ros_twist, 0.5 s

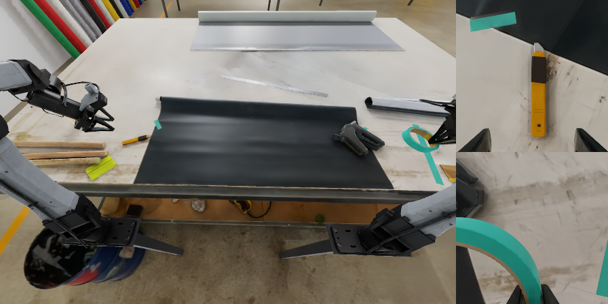R 281 -658 125, 19 4 -98, -18 -98 -8, 11. L 345 460 116, 23 -54 -81, -92 -40 0, 52. Camera -75 4 557, 56 3 -83, 3 -100 -1

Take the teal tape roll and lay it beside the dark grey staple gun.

right_twist: {linear: {x: -0.006, y: -0.041, z: -0.088}, angular: {x: -0.04, y: 0.02, z: 0.00}}
right_gripper: {position: 0.000}
left_twist: {linear: {x: 0.000, y: 0.004, z: -0.018}, angular: {x: -0.01, y: -0.01, z: 0.00}}
left_gripper: {position: 0.053}
